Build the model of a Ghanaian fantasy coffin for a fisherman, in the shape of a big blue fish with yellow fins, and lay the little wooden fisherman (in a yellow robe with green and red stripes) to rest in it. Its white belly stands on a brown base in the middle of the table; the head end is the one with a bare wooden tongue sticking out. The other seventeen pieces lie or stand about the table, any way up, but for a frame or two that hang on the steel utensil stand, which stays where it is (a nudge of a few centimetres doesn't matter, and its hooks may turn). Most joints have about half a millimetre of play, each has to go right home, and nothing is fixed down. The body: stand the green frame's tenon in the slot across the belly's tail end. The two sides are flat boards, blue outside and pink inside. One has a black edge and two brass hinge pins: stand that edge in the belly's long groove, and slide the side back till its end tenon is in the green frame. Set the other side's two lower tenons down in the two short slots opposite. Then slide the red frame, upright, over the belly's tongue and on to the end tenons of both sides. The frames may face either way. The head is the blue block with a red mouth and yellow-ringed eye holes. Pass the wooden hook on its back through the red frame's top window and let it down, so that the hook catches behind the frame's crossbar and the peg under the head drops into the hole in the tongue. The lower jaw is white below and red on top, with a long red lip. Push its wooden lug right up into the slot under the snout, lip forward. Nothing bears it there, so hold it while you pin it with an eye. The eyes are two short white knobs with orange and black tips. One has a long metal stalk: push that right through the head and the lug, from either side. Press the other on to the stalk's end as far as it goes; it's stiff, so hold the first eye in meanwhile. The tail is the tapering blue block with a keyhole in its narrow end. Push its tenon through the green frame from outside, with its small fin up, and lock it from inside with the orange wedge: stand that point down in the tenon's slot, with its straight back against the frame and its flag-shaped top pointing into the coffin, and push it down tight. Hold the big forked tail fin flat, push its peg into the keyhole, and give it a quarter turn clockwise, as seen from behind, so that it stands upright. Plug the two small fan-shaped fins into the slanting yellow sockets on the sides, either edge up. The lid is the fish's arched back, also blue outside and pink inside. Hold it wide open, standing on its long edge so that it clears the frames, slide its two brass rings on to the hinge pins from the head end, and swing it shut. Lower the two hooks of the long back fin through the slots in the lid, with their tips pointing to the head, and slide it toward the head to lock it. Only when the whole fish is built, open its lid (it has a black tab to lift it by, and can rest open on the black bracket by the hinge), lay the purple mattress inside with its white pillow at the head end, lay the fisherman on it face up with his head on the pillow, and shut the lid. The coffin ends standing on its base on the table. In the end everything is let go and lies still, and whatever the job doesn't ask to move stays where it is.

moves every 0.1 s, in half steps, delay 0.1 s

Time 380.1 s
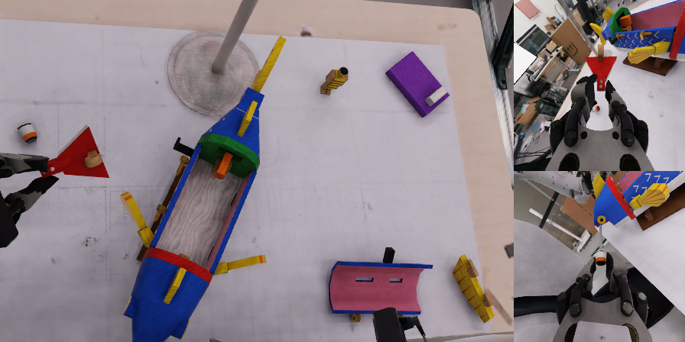C568 R559683242404516522526569567018e665609213 L488680299580517557544548424014e437595234

L490504473483474476490
L489502475483474476490
L489502475483476476490
L495512458485478482490
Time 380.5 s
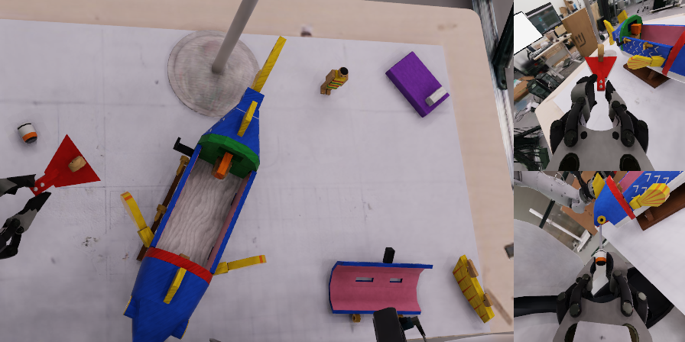C568 R559683242404516522526569567018e665609213 L486681294571512570565529430014e436597228

L503522439488480491490
L508526428489482494490
L504516456493490496490
L503518458493488494490
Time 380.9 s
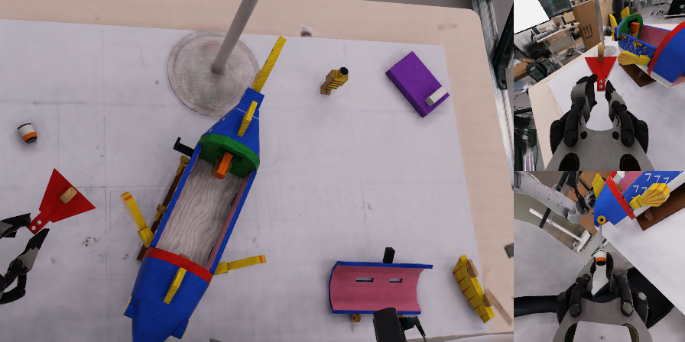C568 R559683242404516522526569567018e665609213 L487684283562513578575519437014e436599221

L503524449491482494490
L510532428487482493490
L508518457493488494490e508512463
L509520459493486494490e513516462
